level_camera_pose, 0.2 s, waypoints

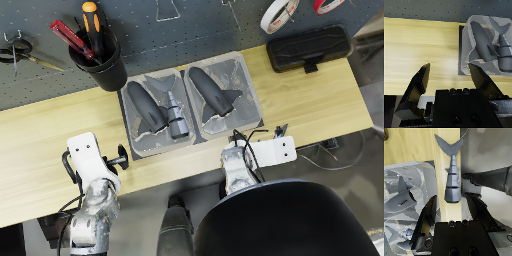R 120 752 110, 25 93 26, 24 20 -95, 55. L -195 711 100, -21 74 64, 95 2 30, 74. Camera 839, 0 98 21, 100 0 0
R530688277525593526524520405055 L451678275479574564595502530074

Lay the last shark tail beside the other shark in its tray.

R530693277525593526523520405056 L451678275479575563595501530075
